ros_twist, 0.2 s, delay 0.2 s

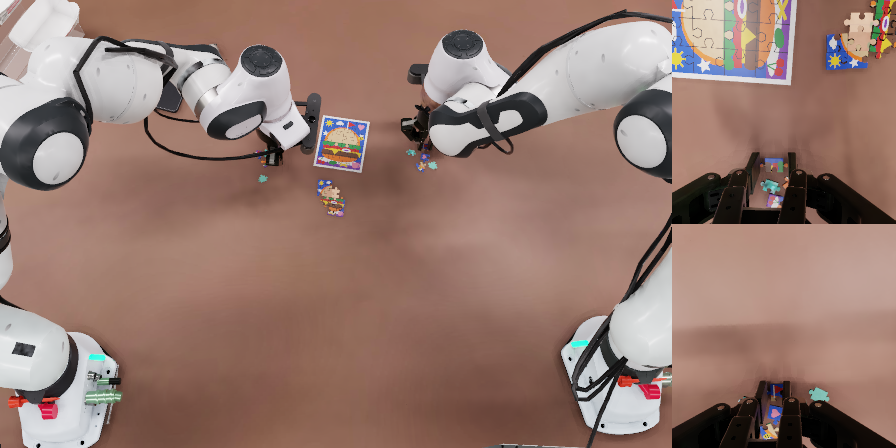R 465 -203 14, 0 5 -100, -3 -100 -5, 19. L 454 120 13, 0 -1 -100, -99 13 0, 28. Camera -187 17 1302, 34 -1 -94, -3 -100 0

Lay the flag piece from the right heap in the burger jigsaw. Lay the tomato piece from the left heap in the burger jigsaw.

right_twist: {linear: {x: 0.000, y: 0.000, z: 0.000}, angular: {x: 0.00, y: 0.00, z: 0.00}}
right_gripper: {position: 0.019}
left_twist: {linear: {x: -0.001, y: 0.002, z: -0.002}, angular: {x: 0.00, y: 0.00, z: 0.00}}
left_gripper: {position: 0.027}
